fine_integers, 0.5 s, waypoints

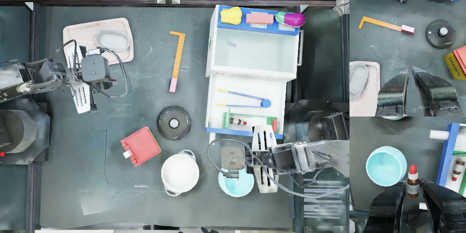R -70 -205 177, -11 21 -97, 99 1 -11, 17. L 128 139 196, 12 -63 -77, -98 -19 0, 0. Camera 1 -1 861, 6 -3 -100, 0 -100 3
-6976,-20521,17750,-20565,-20582,-1106,1665,12826,13926,19557,20084,-16653,7273,0

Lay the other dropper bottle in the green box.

887,-27325,14146,-21521,-19864,-2818,0,12828,13915,19548,20083,-16661,7275,0
